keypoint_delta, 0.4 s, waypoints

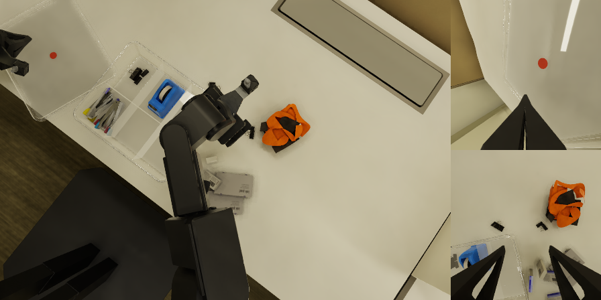R 9 706 168, 28 92 26, 66 1 -75, 73. L -515 779 386, 42 71 56, -43 70 -57, 0. Camera 832, 0 99 12, 100 0 0

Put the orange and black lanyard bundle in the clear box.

R585496479500505509506501461 L500500500500500500500500500
